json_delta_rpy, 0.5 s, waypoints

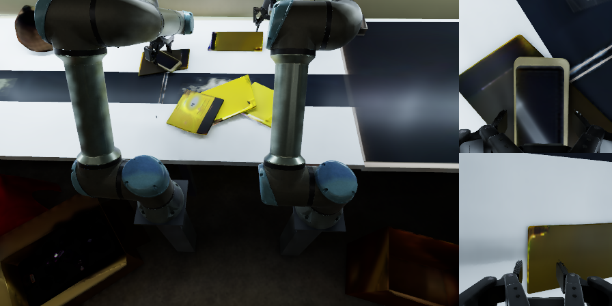R 791 -86 72, 0 22 -97, 3 97 22, 48. L 657 353 24, 0 0 -100, -84 54 0, 87. Camera -338 1 970, 49 3 -87, 4 -100 -2

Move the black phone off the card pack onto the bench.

{"right": {"position": {"x": -0.1, "y": 0.0, "z": -0.1}, "rotation": {"roll": 0.0, "pitch": 0.0, "yaw": -0.1}}, "left": {"position": {"x": 0.0, "y": 0.0, "z": -11.4}, "rotation": {"roll": 0.0, "pitch": 0.1, "yaw": 0.0}}}
